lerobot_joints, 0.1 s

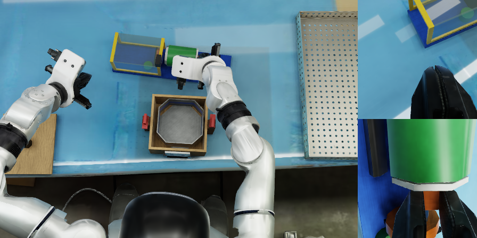R joints -90 -19 98 56 36 19 27, 460 -38 62, 58 20 -79, 81 -3 58, 12. L joints -92 88 -102 3 -95 23 -14, 362 224 132, 62 -31 -72, -45 -89 -1, 0. Camera 81 -17 955, 24 2 -97, 10 -99 0
{"right_j1.pos": -89.5, "right_j2.pos": -18.5, "right_j3.pos": 98.2, "right_j4.pos": 55.6, "right_j5.pos": 35.7, "right_j6.pos": 18.6, "right_j7.pos": 27.1, "right_grip.pos": 14, "left_j1.pos": -92.5, "left_j2.pos": 88.0, "left_j3.pos": -101.6, "left_j4.pos": 2.6, "left_j5.pos": -94.6, "left_j6.pos": 22.7, "left_j7.pos": -13.6, "left_grip.pos": 0}

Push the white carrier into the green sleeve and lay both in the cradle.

{"right_j1.pos": -87.8, "right_j2.pos": -16.9, "right_j3.pos": 98.5, "right_j4.pos": 59.2, "right_j5.pos": 35.2, "right_j6.pos": 16.8, "right_j7.pos": 27.1, "right_grip.pos": 0, "left_j1.pos": -92.5, "left_j2.pos": 88.0, "left_j3.pos": -101.6, "left_j4.pos": 2.6, "left_j5.pos": -94.6, "left_j6.pos": 22.7, "left_j7.pos": -13.6, "left_grip.pos": 0}
